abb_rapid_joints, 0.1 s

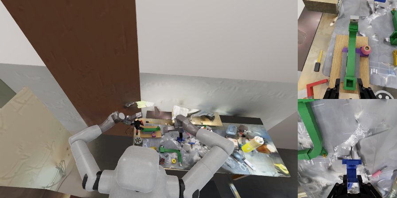R joints 112 46 -131 -97 20 45 68, 416 -307 104, -3 -24 -97, 100 -6 -1, 20. L joints -75 44 90 -84 -51 23 -41, 493 48 109, 13 -70 -70, -98 -19 0, 34. Camera -102 -39 1193, 65 4 -76, 8 -100 2
T_ROB_R: MoveAbsJ [111.9,45.6,-131.4,-96.5,20.1,45.1,67.6], vmax, fine, tool0;
T_ROB_R: g_MoveTo 19.9;
T_ROB_L: MoveAbsJ [-74.6,43.6,90.1,-84.2,-50.6,23.1,-41.2], vmax, fine, tool0;
T_ROB_L: g_MoveTo 34.4;

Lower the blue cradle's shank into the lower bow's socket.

T_ROB_R: MoveAbsJ [115.2,45.7,-131.8,-97.1,19.7,44.8,70.3], vmax, fine, tool0;
T_ROB_R: g_MoveTo 6.9;
T_ROB_L: g_MoveTo 34.5;
